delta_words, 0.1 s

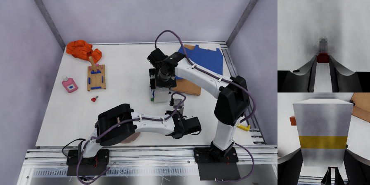R 102 732 452, -3 94 34, 99 0 10, 70. L 156 831 295, 8 76 64, 100 -4 -8, 23. Camera 855, -2 86 50, 100 2 0

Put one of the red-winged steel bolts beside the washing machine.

R left 1 down 2 away 2 tipaway 0 close 42 L left 7 down 3 away 1 tipaway 2 tipleft 2 close 23
